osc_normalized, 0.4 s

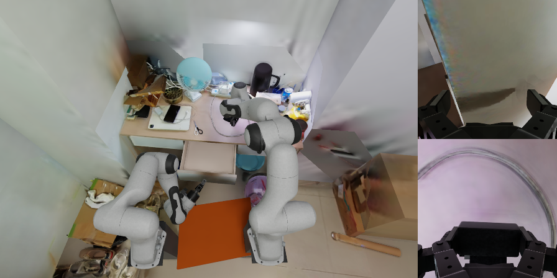R 689 -202 63, 1 0 -100, -88 48 -1, 60. L 345 8 -116, 68 -64 37, -44 5 90, 85. Camera -191 -37 1215, 54 1 -84, -2 -100 -2

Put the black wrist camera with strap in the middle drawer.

[0.000, 0.001, 0.002, 0.000, 0.000, 0.000, 0.52, 0.010, -0.005, -0.036, 0.000, 0.000, 0.000, -1.00]
